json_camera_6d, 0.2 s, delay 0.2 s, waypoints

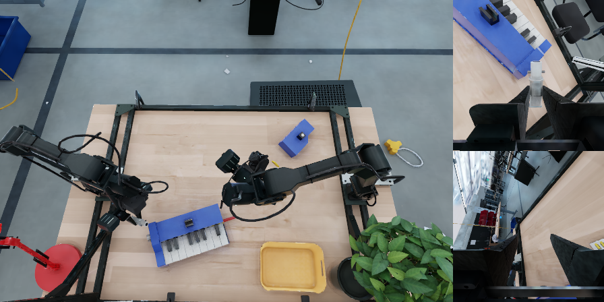R 9 30 867, -45 -49 74, 55 50 67, 54. L -295 225 894, 26 80 54, -48 60 -64, 20. Camera 1013, -2 -42 -91
{"right": {"position": [0.009, 0.030, 0.867], "rotation": [0.700, -0.713, -0.046, 0.551, 0.499, 0.669], "gripper": 0.054}, "left": {"position": [-0.295, 0.225, 0.894], "rotation": [0.836, 0.090, -0.541, -0.480, 0.597, -0.643], "gripper": 0.020}}

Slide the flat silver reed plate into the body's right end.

{"right": {"position": [0.009, 0.031, 0.867], "rotation": [0.704, -0.709, -0.036, 0.544, 0.506, 0.669], "gripper": 0.055}, "left": {"position": [-0.322, 0.243, 0.882], "rotation": [0.849, 0.092, -0.520, -0.485, 0.525, -0.699], "gripper": 0.007}}
